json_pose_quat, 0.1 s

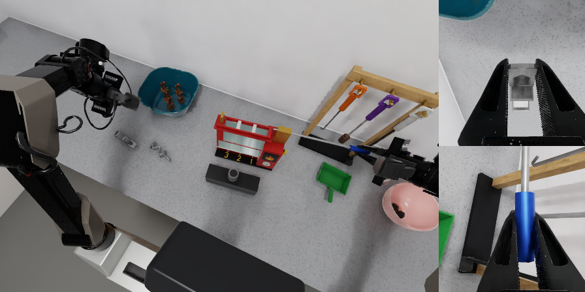R 500 -250 207, 39 75 -54, 72 11 68, 15. L 374 483 174, 36 17 -91, -92 -6 -38, 22. Camera 128 4 727, 38 18 -91, 42 -91 0
{"right": {"position": [0.500, -0.250, 0.207], "rotation": [0.034, -0.461, -0.746, -0.480], "gripper": 0.015}, "left": {"position": [0.374, 0.483, 0.174], "rotation": [0.191, -0.722, 0.660, -0.078], "gripper": 0.022}}

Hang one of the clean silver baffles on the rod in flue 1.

{"right": {"position": [0.500, -0.249, 0.210], "rotation": [0.034, -0.458, -0.746, -0.482], "gripper": 0.000}, "left": {"position": [0.387, 0.452, 0.202], "rotation": [0.188, -0.717, 0.660, -0.121], "gripper": 0.000}}
